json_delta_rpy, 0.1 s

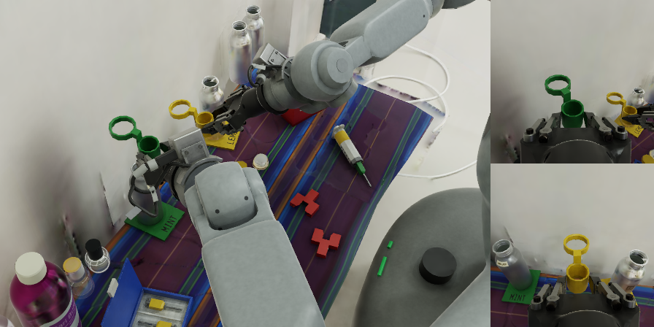R 585 -24 156, 71 8 -70, 11 -99 0, 34. L 584 154 268, 73 -43 -53, -50 -86 0, 34. Camera 141 676 1068, 29 -55 -78, -89 -46 0

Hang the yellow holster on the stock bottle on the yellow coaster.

{"right": {"position": {"x": 1.1, "y": -6.8, "z": 0.9}, "rotation": {"roll": -0.2, "pitch": 0.3, "yaw": -0.4}, "grip": 0.00}, "left": {"grip": 0.00}}
